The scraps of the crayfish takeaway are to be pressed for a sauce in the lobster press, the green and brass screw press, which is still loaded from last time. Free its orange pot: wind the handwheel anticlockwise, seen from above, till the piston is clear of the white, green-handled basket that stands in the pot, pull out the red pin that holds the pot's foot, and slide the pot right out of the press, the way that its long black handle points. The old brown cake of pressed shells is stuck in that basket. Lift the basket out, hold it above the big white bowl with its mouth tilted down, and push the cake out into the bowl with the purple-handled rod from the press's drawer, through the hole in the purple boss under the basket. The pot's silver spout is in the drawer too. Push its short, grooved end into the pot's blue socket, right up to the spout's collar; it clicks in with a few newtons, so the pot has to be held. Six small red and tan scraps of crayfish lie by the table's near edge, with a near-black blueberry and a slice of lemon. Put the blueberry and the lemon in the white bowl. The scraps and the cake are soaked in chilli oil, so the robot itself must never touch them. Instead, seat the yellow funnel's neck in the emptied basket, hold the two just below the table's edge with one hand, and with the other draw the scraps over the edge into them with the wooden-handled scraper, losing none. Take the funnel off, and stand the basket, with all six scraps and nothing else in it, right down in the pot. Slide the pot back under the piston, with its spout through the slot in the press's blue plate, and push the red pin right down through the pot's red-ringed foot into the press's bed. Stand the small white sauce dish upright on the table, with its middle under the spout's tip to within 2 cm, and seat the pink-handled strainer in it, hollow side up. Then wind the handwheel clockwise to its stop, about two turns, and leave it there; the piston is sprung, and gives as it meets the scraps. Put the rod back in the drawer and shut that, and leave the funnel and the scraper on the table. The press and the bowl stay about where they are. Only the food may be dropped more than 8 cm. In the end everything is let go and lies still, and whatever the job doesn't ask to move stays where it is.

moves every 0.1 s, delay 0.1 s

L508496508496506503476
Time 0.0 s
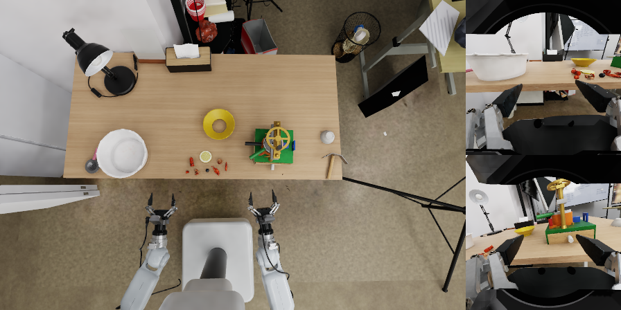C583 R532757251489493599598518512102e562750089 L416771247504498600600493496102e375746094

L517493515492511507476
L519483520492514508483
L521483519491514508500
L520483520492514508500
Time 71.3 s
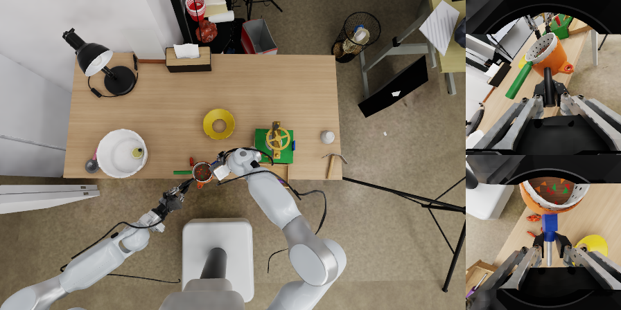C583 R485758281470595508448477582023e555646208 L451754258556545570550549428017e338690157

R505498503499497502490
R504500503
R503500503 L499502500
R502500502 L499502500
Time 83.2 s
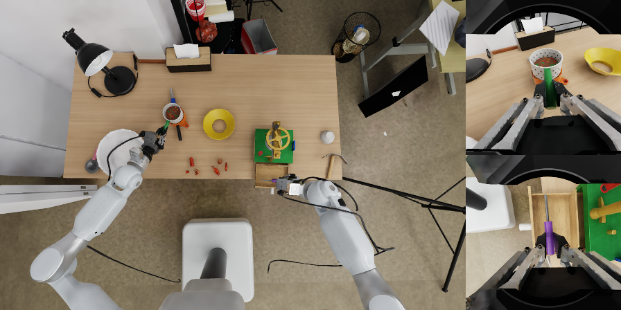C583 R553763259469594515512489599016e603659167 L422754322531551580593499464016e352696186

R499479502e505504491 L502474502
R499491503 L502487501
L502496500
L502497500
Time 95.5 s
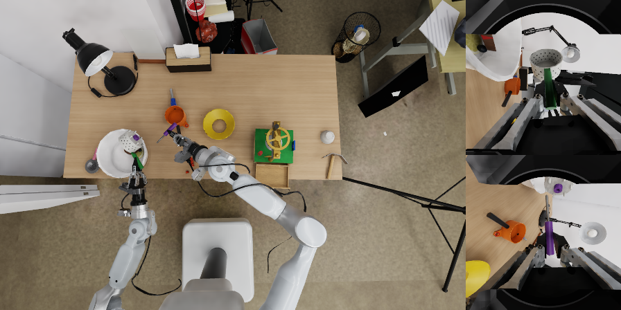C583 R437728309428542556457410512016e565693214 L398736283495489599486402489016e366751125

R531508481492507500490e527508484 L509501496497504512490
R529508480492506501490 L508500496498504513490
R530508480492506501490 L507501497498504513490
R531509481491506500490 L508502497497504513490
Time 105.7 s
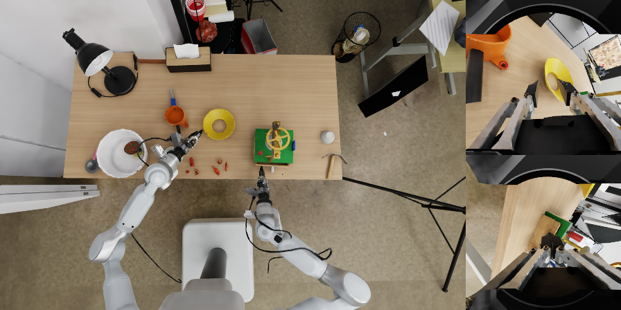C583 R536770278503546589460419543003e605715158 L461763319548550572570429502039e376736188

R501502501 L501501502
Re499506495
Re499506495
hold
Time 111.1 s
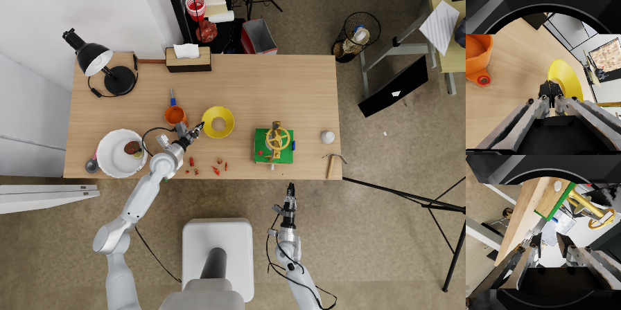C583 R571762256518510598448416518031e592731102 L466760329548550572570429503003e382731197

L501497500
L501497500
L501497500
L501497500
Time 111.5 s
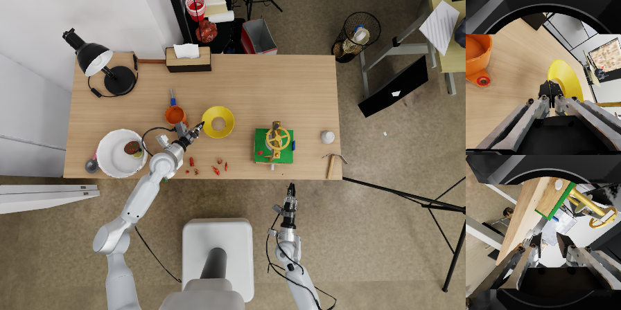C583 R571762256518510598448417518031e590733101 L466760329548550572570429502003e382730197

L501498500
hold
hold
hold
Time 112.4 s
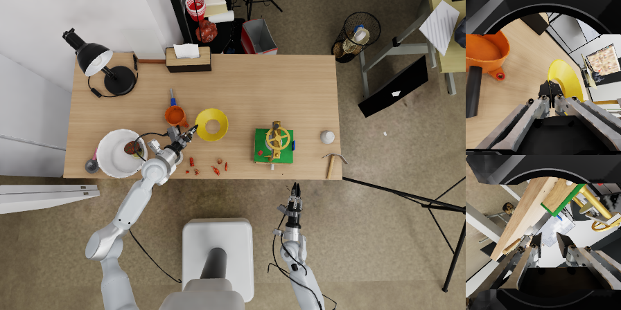C583 R579762256518512598435427521031e593729100 L457755322547548574566425506003e373731190

R524502500496500488500 L477487479500496496498
R523503500496499488500 L475489479500496497498
R523503499496499487500 L475489477501496497498
R523502499496499487500e507487501 L476491479501496497498
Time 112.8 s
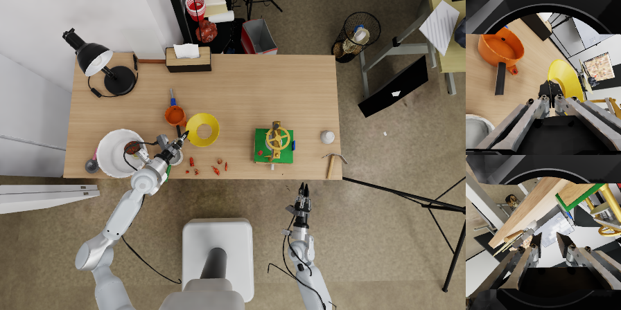C583 R588763256519513597423441523031e596723100 L447749313545545577562422509003e364731180

R523503499496499488500 L476494479500497496498
R525502500496499487500 L474495477500496496498
R523502500496499488500 L474496479500496497498e484500472
R523502500496499488500 L477497478500497496498e485500471
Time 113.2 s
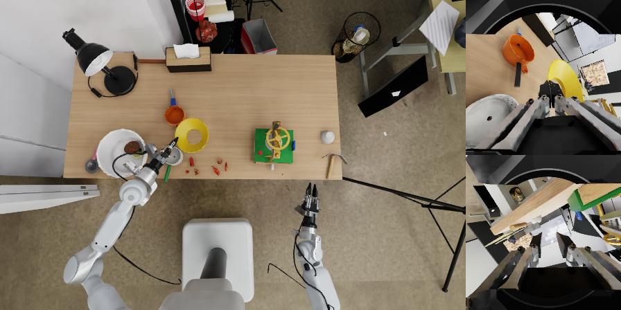C583 R597763257520515597413457525031e599718101 L437746305543543580557419512003e356729169

R524503499496499487500 L474499477500496496498
R523503500497499487500 L473501479500495497498
R522503500496499488500 L475503478500496497498
R523503500496499488500 L475504477500496496498
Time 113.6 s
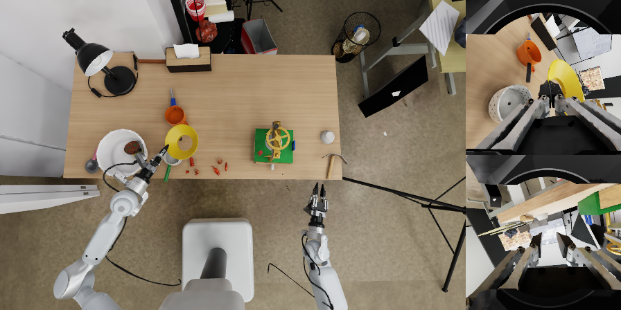C583 R605764256521517596407474525031e601713103 L427746297541540582552416515003e349726158

R522502500497499488500 L475505479499496497498
R514503499498500493500 L485504486
R511502499498500495500 L488503490500498498498
R509501500498499494500 L487502490500498498498
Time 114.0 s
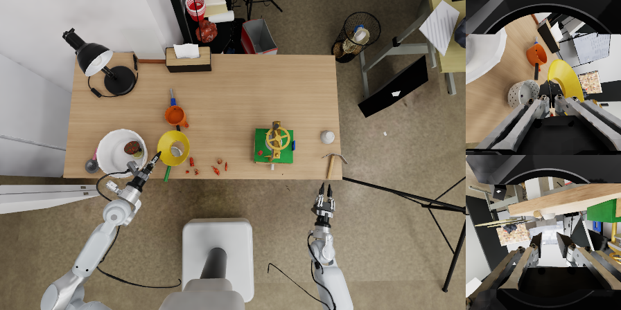C583 R612764256523517596404486525031e603710104 L420747291539539583548414517003e344721149

R510501500498499494500 L486504489500498499498
R508501500498500495500 L489502491500498499498
R507501500498500496500 L492503493
R505500501499499497500 L493502494500499499498
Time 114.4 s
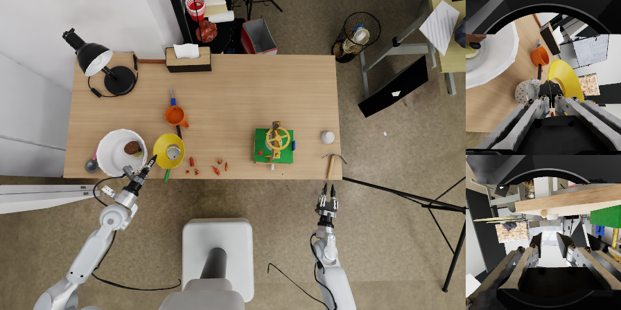C583 R615765256524518596403494525031e604708105 L415747287538538584546413519003e342717144

R505501500499499497500 L493502495
R504501500 L494503495500499499498
R504501500499500497500 L494502495
R503500501 L495502496500499499498
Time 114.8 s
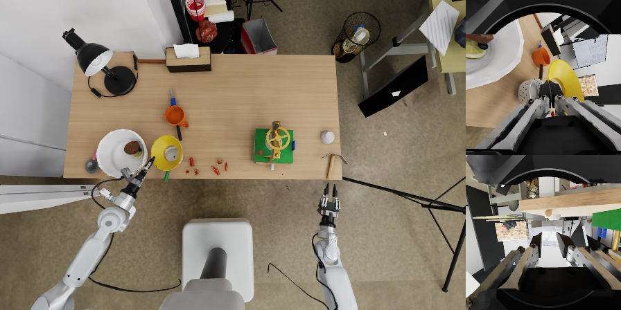C583 R618765256524518595403498525031e604707105 L413748285538538585545413519003e341715142

L496501498e500501496
L498501499
hold
hold
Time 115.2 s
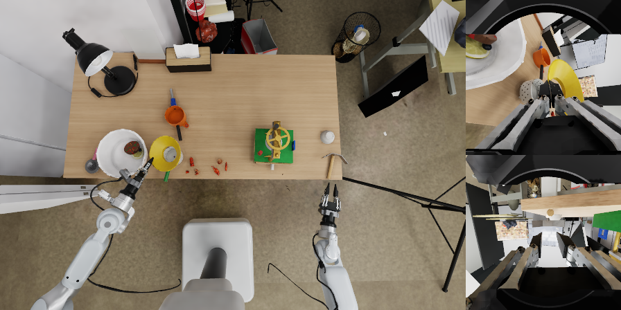C583 R618765257524518595403499525031e604707105 L412748285537537585544412519003e340715141

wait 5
L500510500
L500517500
L499522500
L497518501
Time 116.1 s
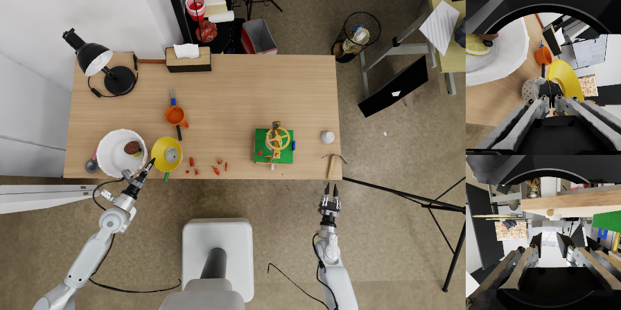C583 R618765257524518595403499525031e604707105 L413753284538537585544412519003e341716140

L497511501
L496509500499499502498
L496508499498499504498
L496508499498499504498
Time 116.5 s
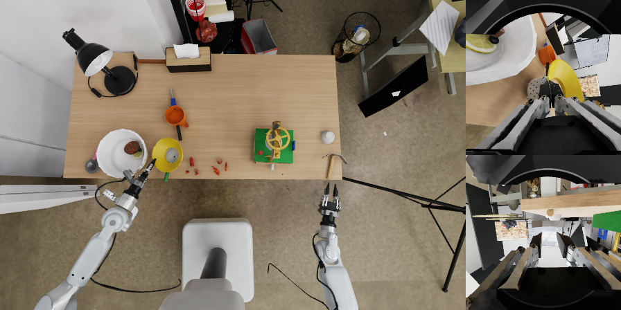C583 R618765257524518595403499525031e604707105 L411757284536540584546414521003e342718141

L498503500
L499500501498500508498
L499498501496500515498
L505495502496501515498
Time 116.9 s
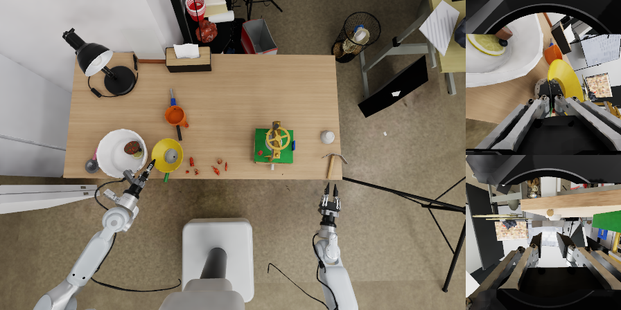C583 R618765257524518595403499525031e604707105 L410759284530547583557421525003e342718143

L509497502497501513498
L507499502498501507498
L505499501
hold
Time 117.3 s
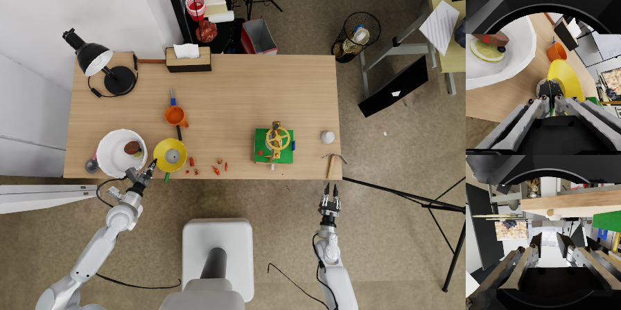C583 R618765257524518595403499525031e604707105 L412758285525553581566429526003e343719147

hold
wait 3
L499500500500499500538
L500500500500499500538
L501500499500500500530
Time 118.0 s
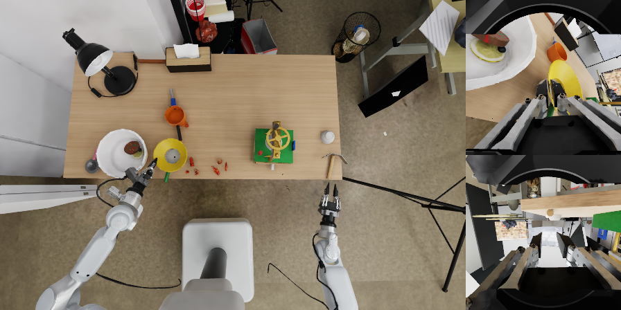C583 R618765257524518595403499525031e604707105 L412758285524553581565429527029e343719148

L501499499500500500511
hold
hold
hold
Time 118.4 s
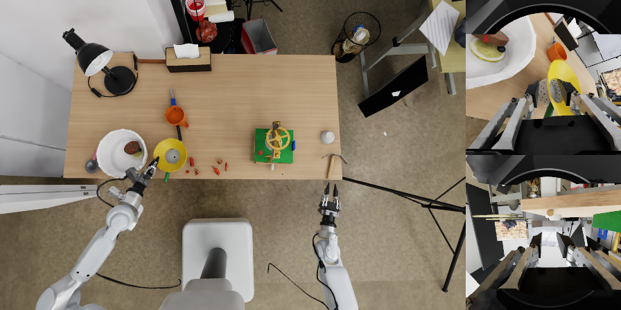C583 R618765257524518595403499525031e604707105 L412758285524553581566429527039e342717146

hold
L496492487
L493483474501501501500
L497482474504503506494
L503488478506505510494
L509493482507507513500
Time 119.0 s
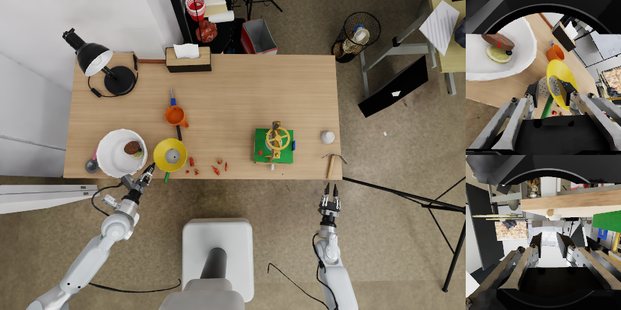C583 R618765257524518595403499525031e604707105 L410752276523551583571433521035e339709141

L510496484508507515500
L512498484508508516500
L512501484508508516500
L511504484508507515500
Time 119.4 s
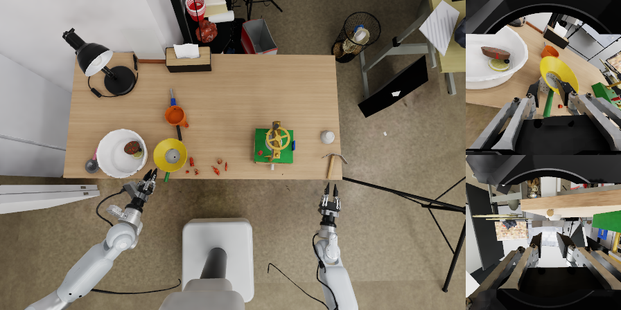C583 R618765257524518595403499525031e604707105 L413749270520545587587450505034e337704138

L511509484508507515500
L511514484508507515500
L510517484507507515500
L509519485506507514500
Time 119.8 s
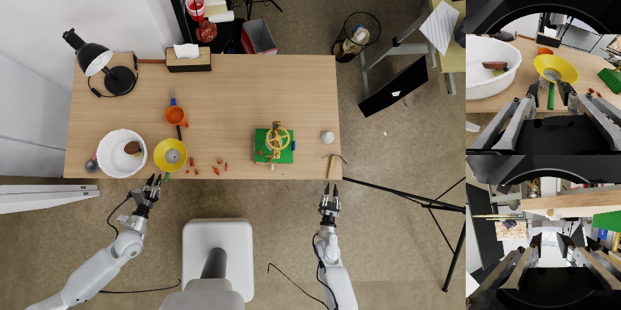C583 R618765257524518595403499525031e604707105 L417753265520537591595472491034e337703137

L508518487506506512500
L506517489504504509500
L502513494501501505500
L501509496502501504500
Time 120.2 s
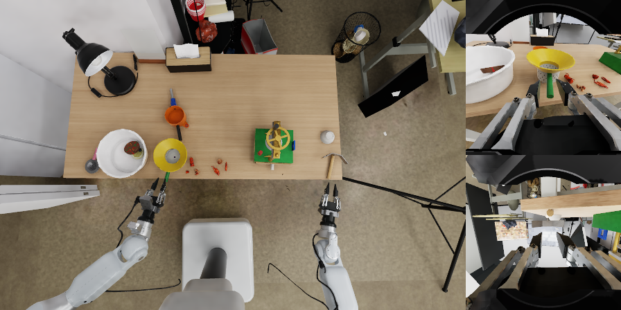C583 R618765257524518595403499525031e604707105 L420758261521534592598485484034e337705136

L502508496503502505500
L501511495502502505500
L501509496502502505500
L501509496502502505500
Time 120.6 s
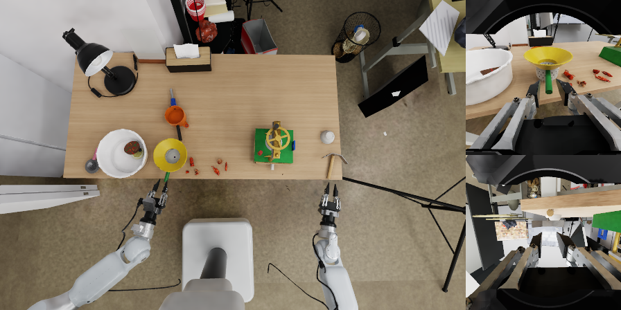C583 R618765257524518595403499525031e604707105 L421760259521531593598493480034e338706136

L501509496502502505500
L500508497501501504500
L499505499
L499503500
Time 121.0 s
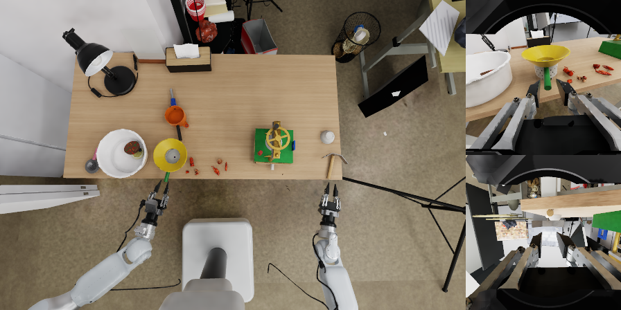C583 R618765257524518595403499525031e604707105 L422761258522530593597498478034e338707136

L499503500
L499503500
L499502500
hold
hold
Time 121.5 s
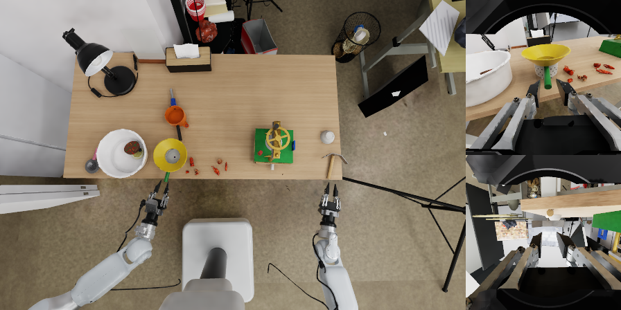C583 R618765257524518595403499525031e605707107 L421762258521530593598499478034e338709136

hold
R501511508 L502503509
R501523516 L504505518500501500500
R503524520 L504504522
R505519521 L502503521
R506511522 L503503519
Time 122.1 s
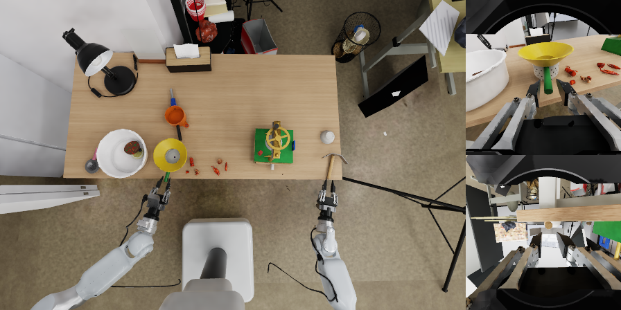C583 R619773264524518595403499525031e606711115 L423765265522531592597499477034e340715138

R505508522 L504503518
R504505518 L503502514
R504504514 L502501510
R502502508500500500469 L501500506500500500466
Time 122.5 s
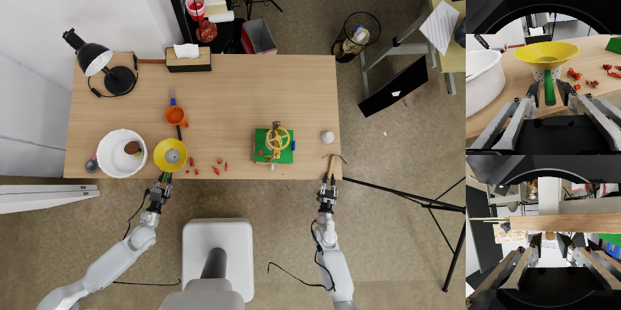C583 R620775271524518595403499525031e606716120 L424766271522531593597499477034e342720141

R500501503500500500469 L501499503500501499466
R499500501500500500479 L501499501500501499477
R499500500501500500485 L500499500501500500485
R499500500501500500485 L500499500501500500485
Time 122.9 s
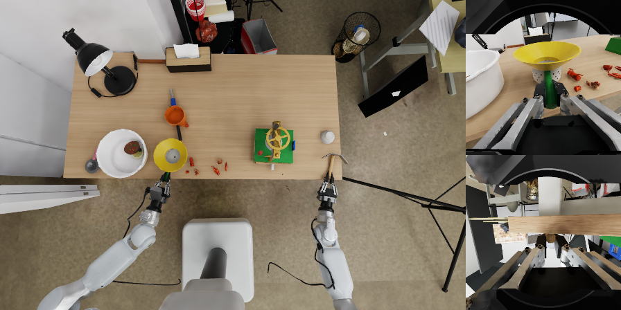C583 R621775271524518595403499525016e606717120 L424767271523531592597499477016e343720141

R499500500500500500485 L500499500500500500485
R499490500 L500490501
R499480500 L500482500
R498467497 L501476501
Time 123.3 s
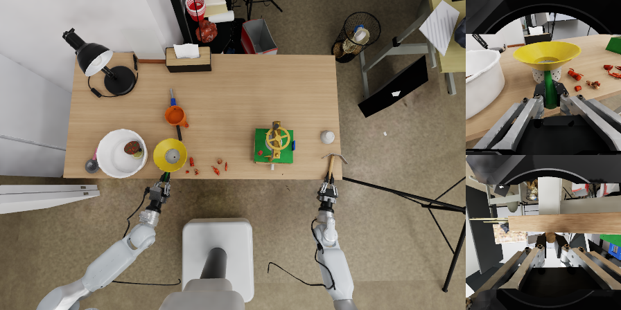C583 R621773271524519595403499525016e607714120 L424765271522532592597499477016e342719141

R497464493 L502476501
R496468493 L502480501
R497475493 L502487501
R498479494 L502493501
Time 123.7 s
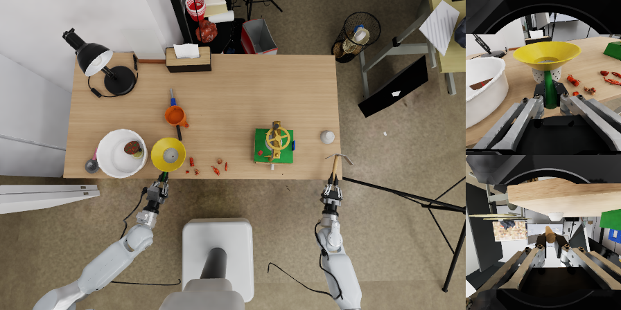C583 R620761268524519595403500525016e608705116 L424759271523531592597499477016e341717141

R499482495 L501496500
R499484496 L501496500
R499487497 L501496500
R498489498 L501496500
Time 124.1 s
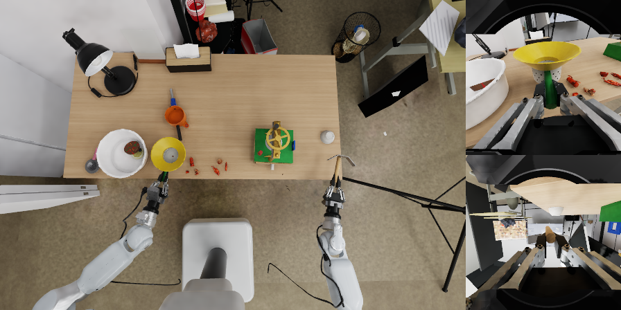C583 R620756267524519595403499525016e607705112 L424759271523531592597499477016e341716141

R499490498 L501497500
R499490498 L500498500
R499489498 L500498500
R499491498
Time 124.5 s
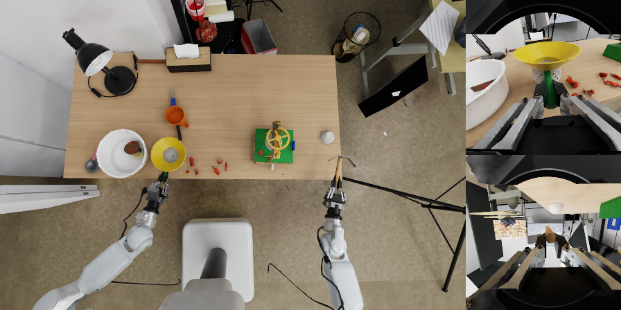C583 R619753266524519595403499525016e606705110 L424758271523531592597499477016e341716141

R500493499
R500497500
R500497500
R500498500
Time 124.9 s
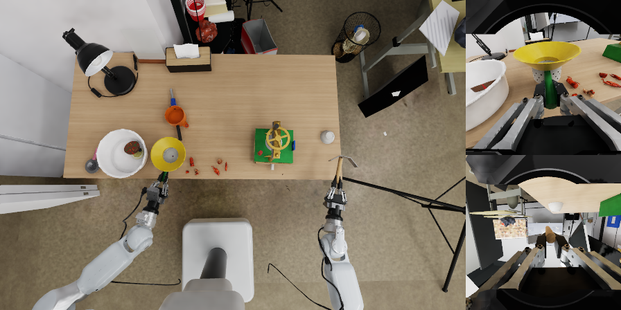C583 R619752265524519595403499525016e606706109 L424758271523531592597499477016e341716141

R500498500
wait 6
R500500500504504516490 L508500487500501500490
R500500500508507533490 L515500474500503500490
R499499501507505525490 L515502476500503499490
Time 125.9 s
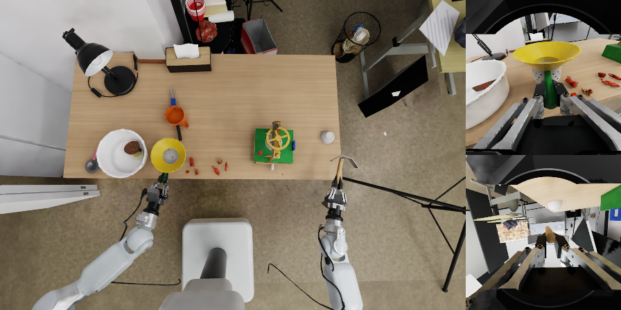C583 R620752265525519595408475529016e604709107 L427757267524530592597499475016e340715140

R499497502507505525490 L514502476500503500490
R500499501509507534490 L516501472500504500490
R500499501507505525490 L515501477499504500490
R499499502506505525490 L514502476499503500490
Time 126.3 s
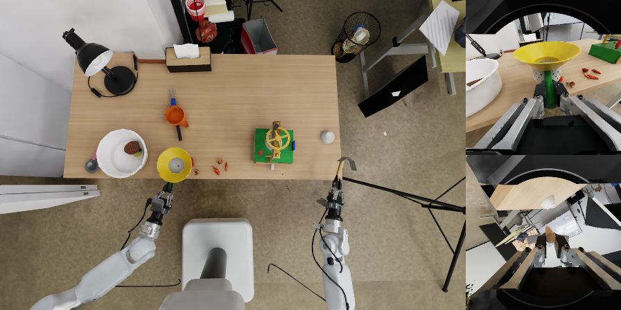C583 R620752265525519595426440531016e600719104 L432757257528530591596498471016e339711137

R500499501508506534490 L516501472500503500490
R500497501507505525490 L515503476499503499490
R501495502508505525490 L514502476499503500490
R500497502509507534490 L515501471500504500490
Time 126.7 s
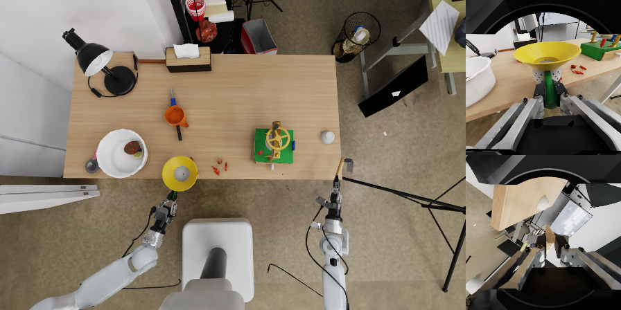C583 R620753265524520595459413529016e594729103 L437757249531530590595499468016e338709136

R501498501507505525490 L515501476499503500490
R501496502507505525490 L514502476499503500490
R501497502509507534490 L517500471500504500490
R500498502507505525490 L514503475499503500490
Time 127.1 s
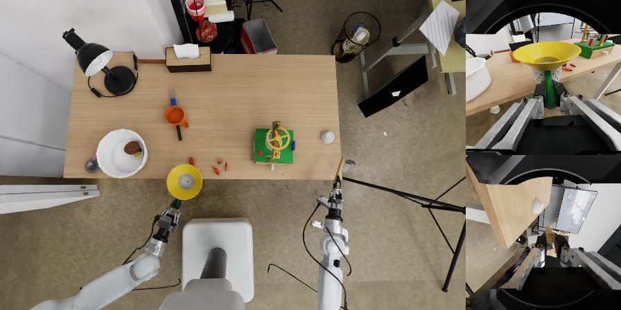C583 R620755264524521595505402521016e587738103 L443757238536530589593499463016e338707134

R485494499504500516490 L513504479499503499490
R471492495503497515490 L515505477500504500490
R470492496503496511490 L514506479499503500490
R470494495503496511490e492502491 L514513484498504499490
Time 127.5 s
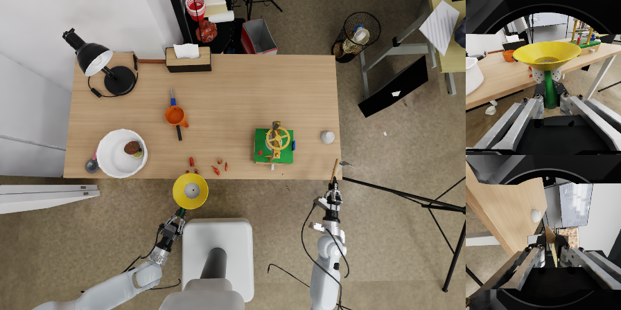C583 R612753263519521596524404516016e581744101 L448758230539530587591499459016e338708133

R466495494503496514490e490503490 L517518487499506500490
R471496495503496512490 L513519491500505500490
R471494495503496512490 L513523494499505500490
R467494493503496514490 L515528495499507500490
